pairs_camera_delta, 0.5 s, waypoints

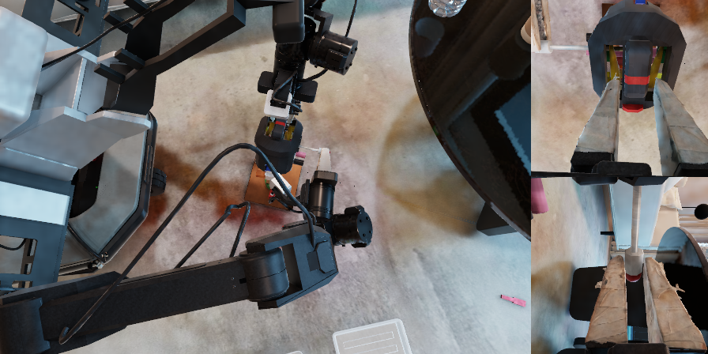R 129 -48 786, 13 -91 40, 2 -40 -91, 12. L 34 -127 741, -8 62 78, -97 -22 8, 29. Camera 987, 0 -33 -94

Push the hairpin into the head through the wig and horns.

R: position x=-18 y=-4 z=+2 rotation rx=-0.4 ry=-0.4 rz=-0.3 grip=-12 | L: position x=+0 y=+0 z=+0 rotation rx=+0.0 ry=-0.1 rz=+0.1 grip=-1
